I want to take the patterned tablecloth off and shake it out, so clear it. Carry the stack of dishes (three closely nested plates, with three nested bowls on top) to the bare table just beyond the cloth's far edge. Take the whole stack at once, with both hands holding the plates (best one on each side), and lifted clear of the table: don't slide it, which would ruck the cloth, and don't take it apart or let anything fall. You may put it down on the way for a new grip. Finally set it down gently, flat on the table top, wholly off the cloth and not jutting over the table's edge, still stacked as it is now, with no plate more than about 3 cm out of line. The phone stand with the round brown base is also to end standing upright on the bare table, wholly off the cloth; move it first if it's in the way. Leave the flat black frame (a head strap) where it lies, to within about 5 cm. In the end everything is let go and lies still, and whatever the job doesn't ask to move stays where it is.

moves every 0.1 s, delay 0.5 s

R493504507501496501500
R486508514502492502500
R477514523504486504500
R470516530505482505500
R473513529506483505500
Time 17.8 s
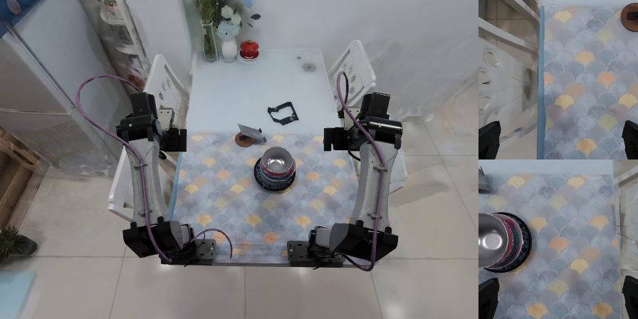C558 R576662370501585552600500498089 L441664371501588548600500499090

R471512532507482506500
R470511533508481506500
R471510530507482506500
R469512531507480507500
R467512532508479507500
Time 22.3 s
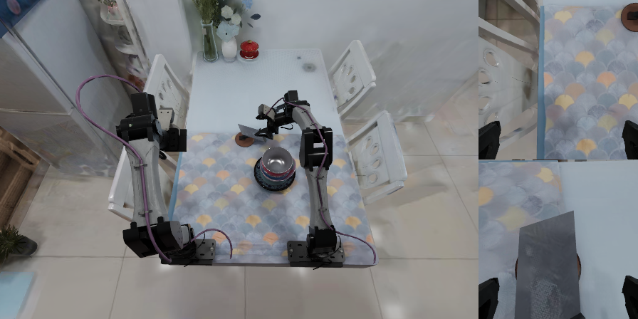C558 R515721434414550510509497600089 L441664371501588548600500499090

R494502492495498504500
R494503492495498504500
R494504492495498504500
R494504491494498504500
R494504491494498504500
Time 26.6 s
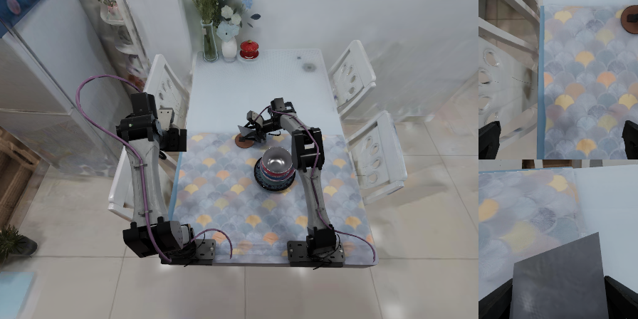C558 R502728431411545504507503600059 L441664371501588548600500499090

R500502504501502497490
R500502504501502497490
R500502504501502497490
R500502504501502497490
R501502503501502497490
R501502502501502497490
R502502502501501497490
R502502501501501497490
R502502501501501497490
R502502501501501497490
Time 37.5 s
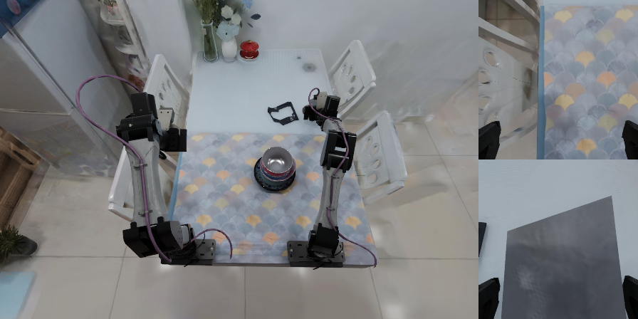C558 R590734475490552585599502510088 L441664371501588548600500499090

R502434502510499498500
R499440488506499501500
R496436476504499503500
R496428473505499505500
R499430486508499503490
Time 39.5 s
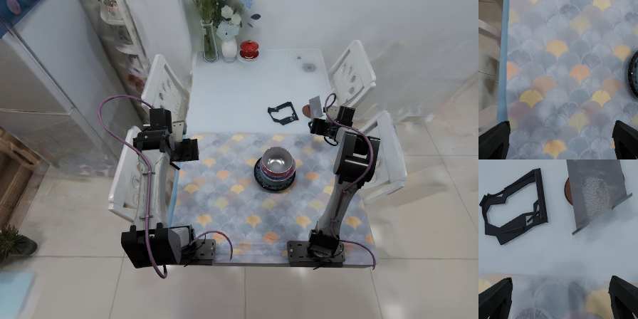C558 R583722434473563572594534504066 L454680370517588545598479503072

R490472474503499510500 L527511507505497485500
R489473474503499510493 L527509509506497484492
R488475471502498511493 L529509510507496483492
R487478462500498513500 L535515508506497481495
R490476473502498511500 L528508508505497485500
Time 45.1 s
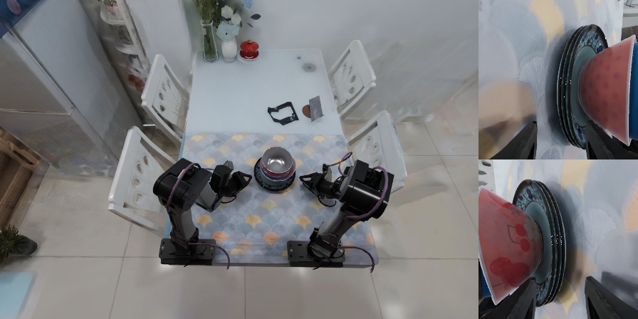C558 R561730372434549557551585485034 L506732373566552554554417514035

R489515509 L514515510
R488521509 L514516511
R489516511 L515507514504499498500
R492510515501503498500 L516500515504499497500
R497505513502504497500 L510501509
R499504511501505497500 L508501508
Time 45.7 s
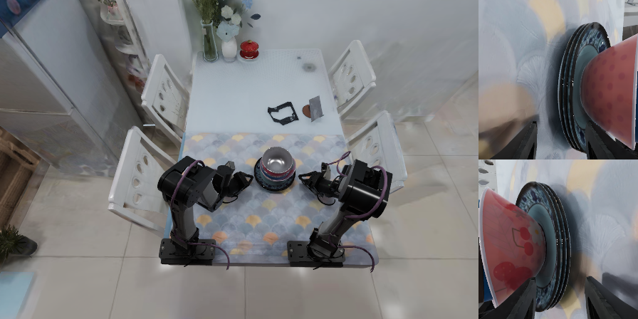C558 R559732373433548557551585488034 L509736373566553553555418514035

R499505509500505498500 L507502507
R497505508499504498500 L508502507
R499506506498504498500 L505503504
R499506506498504498493 L504505503499499501493
R499506506499504498493 L505506503498499501493
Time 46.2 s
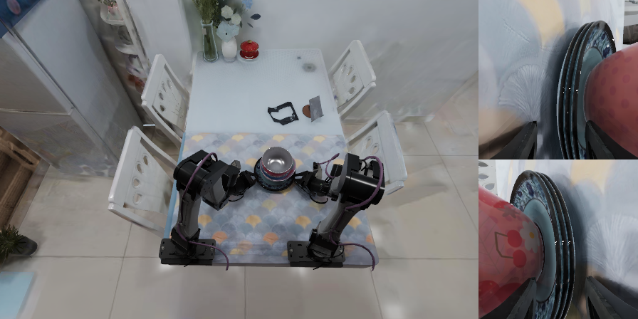C558 R553735377432547556550586489034 L514737378567550554553416512035

R499505505499504498500 L504506502
R500502504501503498500 L502506501
R502501503501503499500 L500505500
R503501503501502499491 L500505500499500501492
R504501502501502499491 L499505499499500501492
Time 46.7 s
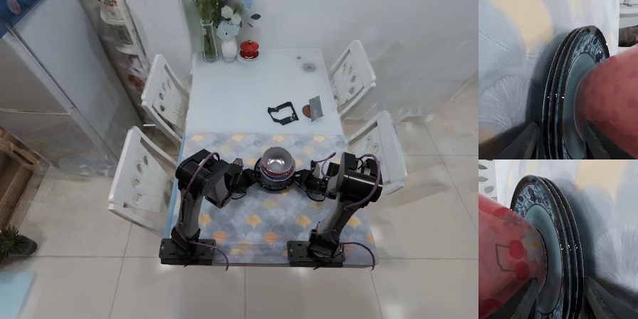C558 R551736379433548556550585487028 L517736380568549555552415511029

R504500502502501499487 L499503500500500501487
R503498502502501500492 L499502500500500500491
R502497502503500500483 L500500500501501499483
R501496502503500500485 L500499500501501499486
R500496502504499500486 L501499500501501499487
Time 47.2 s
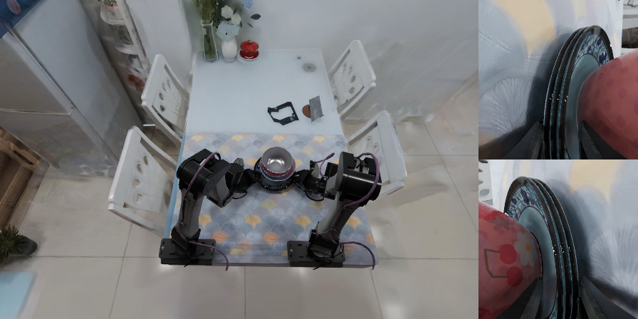C558 R551737379434550556551585485020 L517738380566550555553416512022

R501496502504499500486 L501499500501502499487
R501496502504499500486 L501499500501502499487
R501496502504499500490
R500496502504499500490 L502499499
R500496502504499500490 L502499499
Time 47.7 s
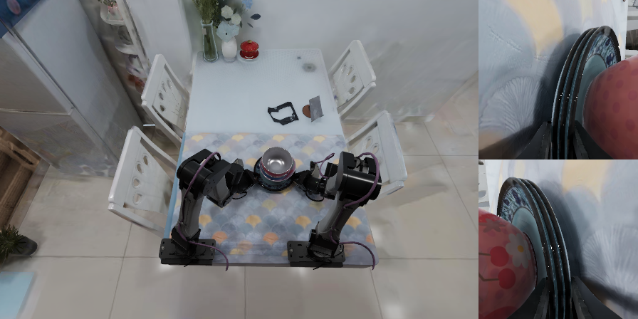C558 R552737379435551556551584483014 L517738380566551555554417514014

R500496502504499500490 L502499499
R501496502504499500490 L502499499
R501496502504499500490 L502499499
R500496502503499500490 L502499499
R500496502503499500490 L502499499
R500496502503499500490 L502499499
R500496502503499500490 L502499499
R500497502503499500490 L502499499
R500497502503499500490 L502499499
R500497502503499500490 L502499498
R500497502503499500490 L502499498
R501497502503499500490 L502499498
R500497502503499500490 L502499498
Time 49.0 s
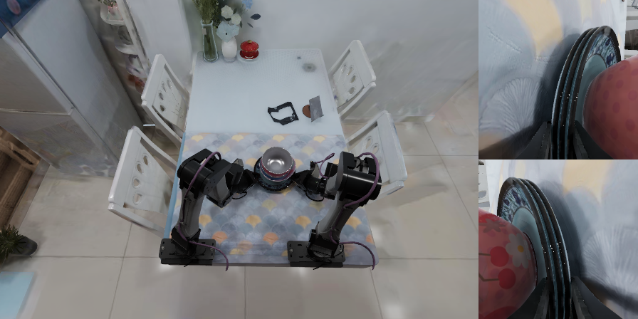C558 R552737379435551557551584484014 L517738380566551555553416513014

R500497502503499500490 L502499498
R500497502503499500490 L502499498
R500497502503499500490 L502499498
R500497502503499500490 L502499498
R500497502503499500490 L502499499
R500497501503499500490 L502499499
R500497501 L502499499
R500497501 L502499499
R500497501 L502499499
R500490505505499500490 L501492502503501500490
R500483509506499500490 L501485506505501500490
R500474512507499500490 L501476509505500500490
R500465514508499500490 L502466512506500500490
R500453518509499500490 L501454515507500499490
R501443522510499500490 L502444520508499498490
R497441531510500500490 L497443528508498498490
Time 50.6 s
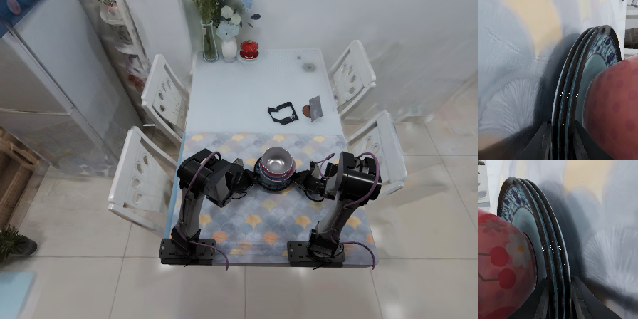C558 R552737379435550557552584484014 L517738380566551555553416512014

R492444537509500500490 L492445534508497497490
R485457544508500501490 L484457541506497497490
R480467548506500501490 L480467544506497497490
R481472547507501501490 L481472543506497498490
R480475549508501501490 L480474546507497498490
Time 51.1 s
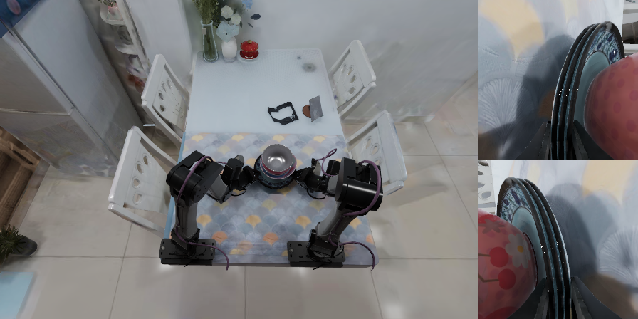C558 R552728381435550557552584485014 L517730382567552553556417510014

R480475551508502501490 L480474550508497498490
R480473553510502500490 L480473551509497497490
R479471556511502500490 L478470554510497497490
R478469557512502500490 L478469556511497497490
R479469556512502501490 L479468555511498498490
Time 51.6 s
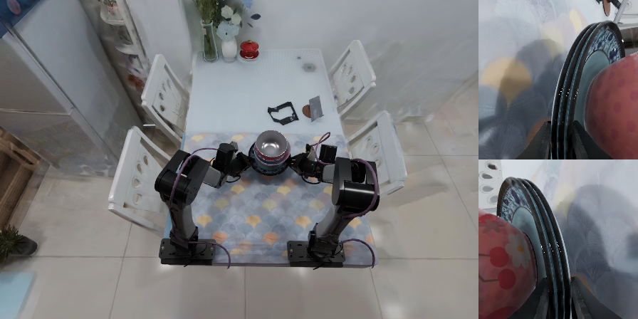C558 R544723392434551556552584485014 L509725393567553552555418512014

R478469556512502501490 L478467555511498498490
R477468556511502501490 L477467555510498498490
R477468555511502501490 L477467553510498498490
R476468554511502501490 L477467553510498497490
R476469553510502501490 L476467552509498497490
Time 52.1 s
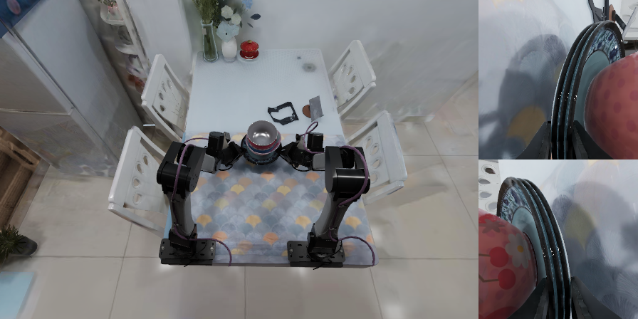C558 R536724407434552555553583483014 L501726408567553552555417514014

R477470551510503500490 L477468550509498497490
R476469551510503501490 L476467550508498497490
R475468552510503501490 L476466551509498497490
R476467551509503501490 L476465550508498498490
R475467552509503501490 L475464551508498498490
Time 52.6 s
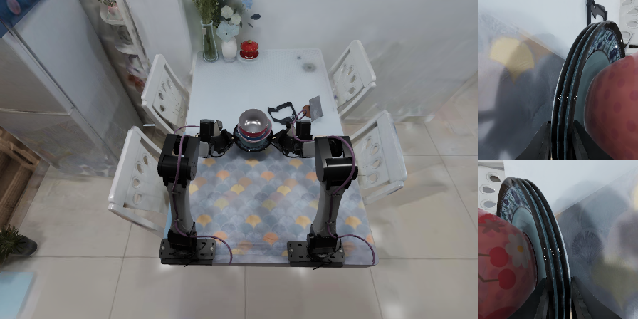C558 R528724423434551555552584485014 L493725423567552553555417512014

R474466551509503501490 L475463550508498498490
R475466550509503501490 L476463549508498498490
R474467549509503501490 L475464548508498497490
R474466549508503501490 L474464548507498497490
R475466546508503501490 L475463546507499497490
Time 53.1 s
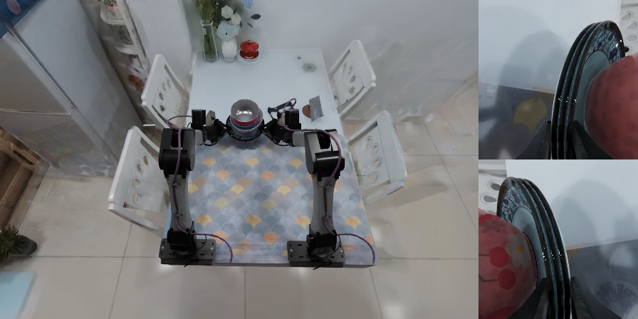C558 R519724438434551555553584486014 L484726439567552553555417512014

R474466546508503501490 L475462546507499498490
R473466546508503501490 L474462545507499498490
R479466535508503501490 L480462534507498498490
R483475527508503501490 L484471525506498498490
R487484520506503501490 L488479519505499498490
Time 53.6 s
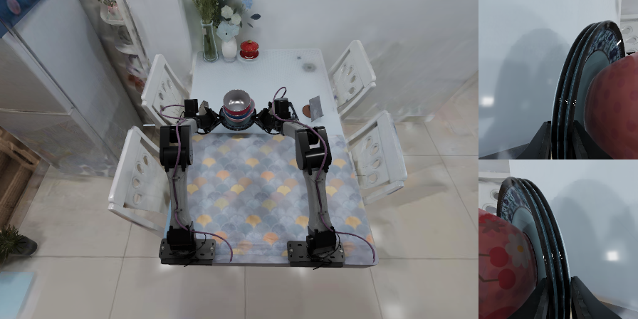C558 R510725454434550556553584487014 L475727455567551554554417511014

R490489520508503501490 L491484520507499498490
R492491517509503501490 L493487516508499498490
R493486513509503501490 L495482512508499498490
R494479515510503501490 L495475514509498498490
R494476516511503502490 L495471515510498498490
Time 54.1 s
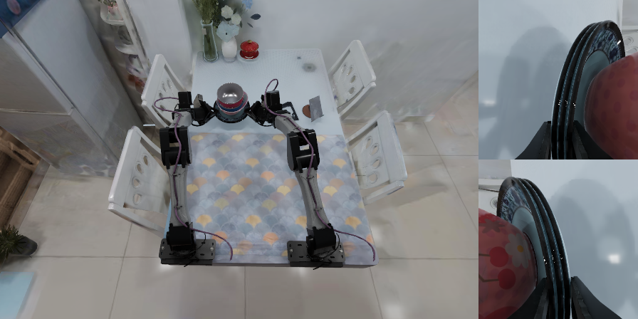C558 R504727464434551556553584487014 L469729465567551554554417512014

R494477516511503502490 L495472515510498498490
R494483514508503502490 L495478513507498498490
R494488511506503501490 L496483511504498498490
R495488510505503501490 L496484509503498498490
R495492509503503501490 L496488508502498498490
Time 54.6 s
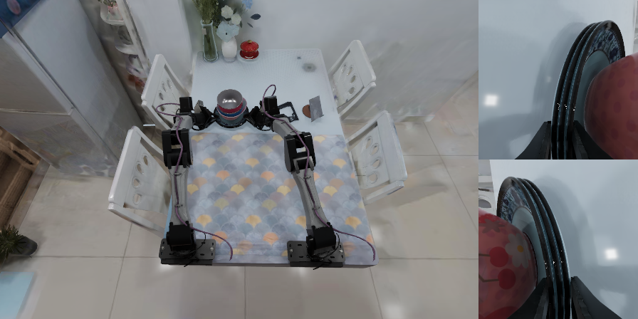C558 R504737464434553553553583483014 L468739464567553552554417515014

R495495507501503501490 L496491506500498498490
R495498506500503501490 L496494505
R495501505499503501490 L497497504498499498490
R496503503498503501490 L497500502497498498490
R496506502497503501490 L497502501495498498490
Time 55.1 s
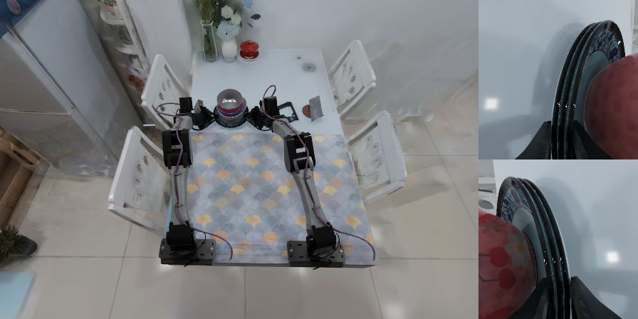C558 R503737465434552555553583485014 L468738465567552553554417513014

R496507500496503500490 L497504499495498498490
R496507500496503500490 L497504499495498498490
R496507500496503500490 L497504499495498498490
R496507500496503500490 L498504499495498498490
R496507500497503500490 L498504499495498498490
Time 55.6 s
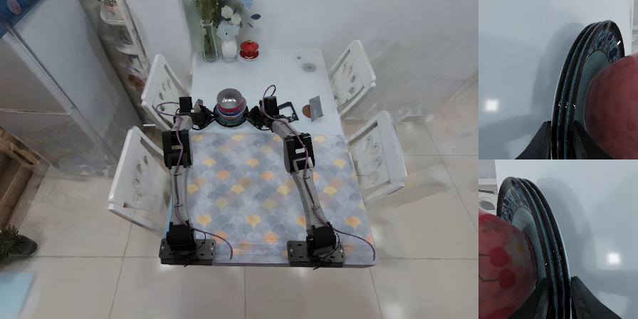C558 R503737466434551555553584486014 L468738466567552553554417512014

R496507500497503500490 L498504498495498498490
R497507500497503500490 L498504498495498498490
R496507500497503500490 L497504498495498498490
R496507500497503500490 L498504498495498498490
R497507500497503500490 L498504498495498498490
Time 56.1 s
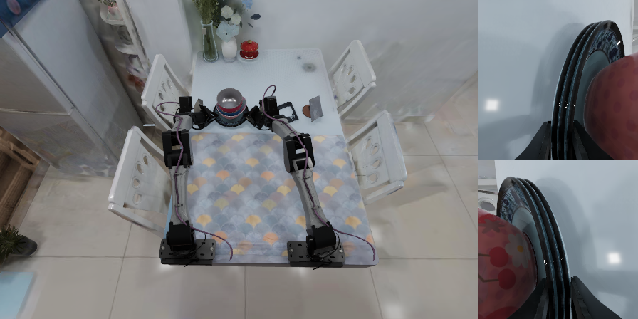C558 R503737466434551555552584485014 L468738466567552553554417512014

R496507500497503500490 L497504498495498498490
R496507500497503500490 L498504498495498498490
R496507500497503500490 L497504498495498498490
R496507500497503500490 L497504498495498498490
R496507500497503500490 L498504498495498498490
R497507500497503500490 L498504498495498498490
R497507499497503500490 L498504498495498498490
R498506499497502499490 L499504498495498498490
R498506499497502499490 L499504498495498498490
R498506499498502499490 L499504498495498498490
R499507499498502499490 L500504498495498498490
R499507499498502499490 L500504498495498498490
R499507498498502499490 L500504498495498498490
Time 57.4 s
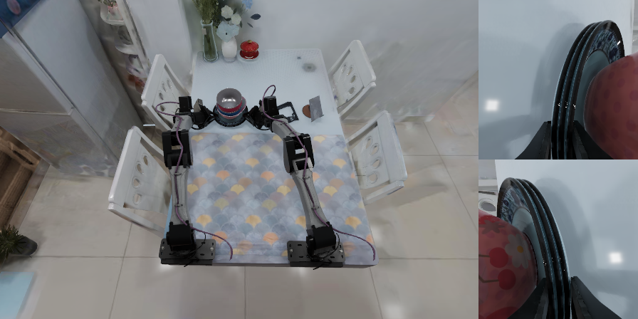C558 R503737466434551555551584484014 L468738467567552553554417513014

R499506499498502499490 L500504498495498498490
R499507499498502499490 L500504498495498498490
R499506499498502499490 L500503498496498498490
R499506499498502498490 L500503498496498498490
R499506499498502498490 L500504497496499498490
R499506499498502498514 L500503497496499498514
R499506499 L500503498496499498500
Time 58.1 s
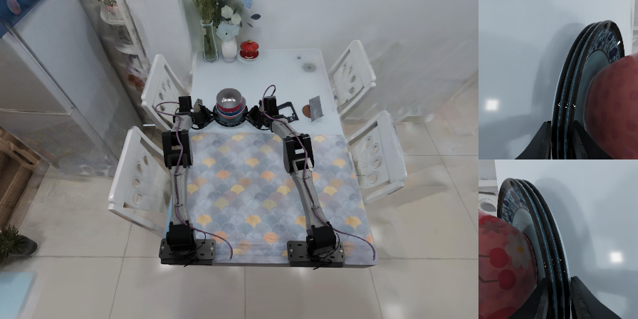C558 R503737466434551555551585484014 L467738467567552553554417513014

R499504499499502498508 L500502498497499498508
R501502499499502498500 L496504500497497502500
R506502500498503498504 L494504500497496503504
R508501500498503498500 L493503500497496503505
R516500498498503498505 L485501498497496503506
R523499497498503497500 L477501497497495504500
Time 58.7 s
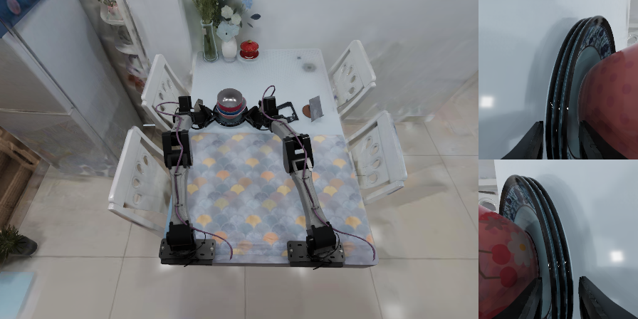C558 R501737466433550554551585484025 L469737466570550551551415513026

R529495494498504497500 L470498495497495504500
R534493492496504496500 L467495494498495505500
R536479488496505496500 L468480488498495506500
R535465486498505496500 L473466483499496506500
R532451483499505496500 L476451481500497506500
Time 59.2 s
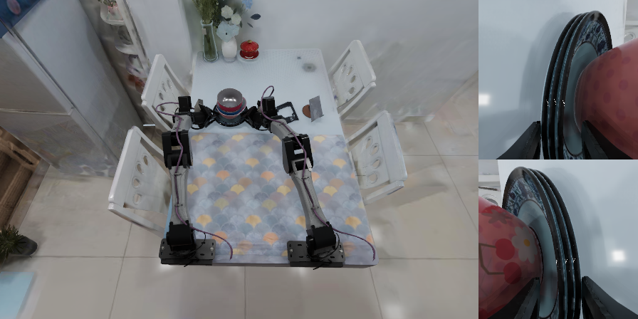C558 R500737465431548554550586487029 L468737465572549550549414513031

R528440484501504497500 L477440484502497507500
R522444489502503497500 L480446488503497507500
R519455491502503497500 L483460488501497506500
R516475493500503497500 L488479490499497506500
R514492492497503497500 L491493492497497506500
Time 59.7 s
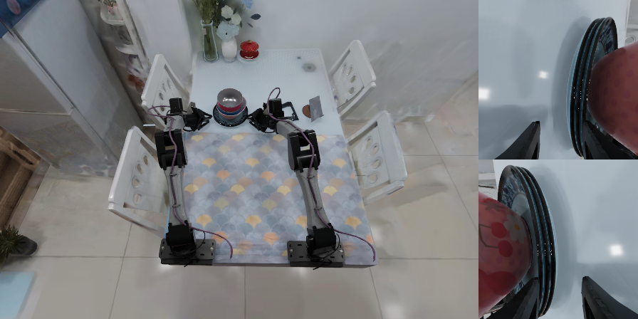C558 R509734459432552552550584481030 L459734460572550549548414518031

R514497494496504497500 L493498494497497506500
R514496496497504497500 L493496495498497506500
R514494497497504497500 L492495497499496506500
R514493497498504497500 L492494497499496506500
R514493497498504497500 L492494497499496506500
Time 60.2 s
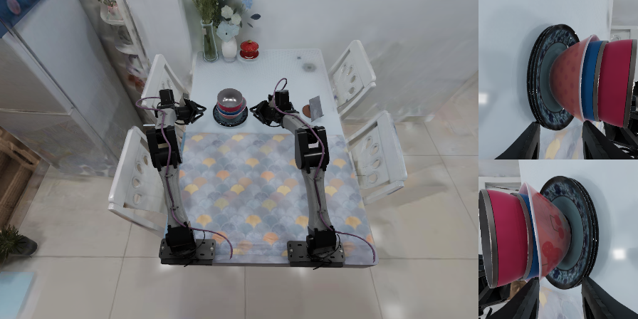C558 R511719457431549554550585486030 L455720458572548551548414514031

R514493497498504497500 L492492498500496506500
R513493497498504497500 L492492499500496506500
R513493498498504497500 L492492499500496506500
R514492498498504497500 L492490499500496506500
R514492498498504497500 L492490499500496506500
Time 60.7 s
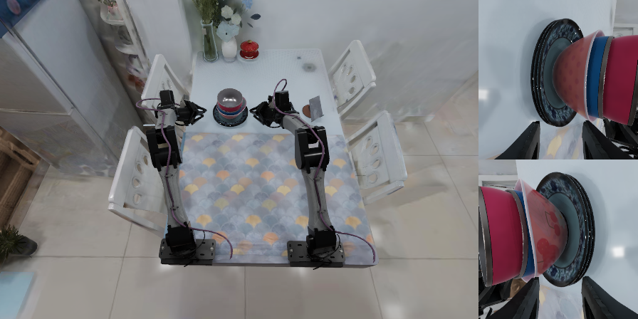C558 R511720456431550553550585485030 L455721457572549550548414515031

R514492498498504497500 L492490499500496506500
R513492498498504497500 L492490499500496506500
R513492498498504497500 L492490499500496506500
R512491498499504497500 L492491500500496506500
R510490499500503497500 L492493501501497506500
R510490499500503497500 L493498501500497505500
R509489499500503497500 L494504501499498504500
